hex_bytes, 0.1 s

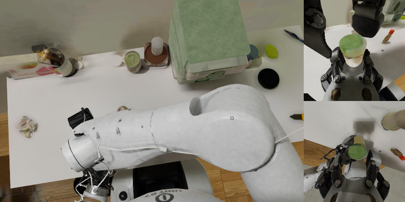R -152 749 -6, -7 100 1, 85 5 53, 77. L -142 803 3, 25 11 96, 97 0 -25, 58. Camera 842, 0 98 19, 100 0 0

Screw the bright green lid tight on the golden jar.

8197F87FE8167FA820B3B800800800800800800DB9
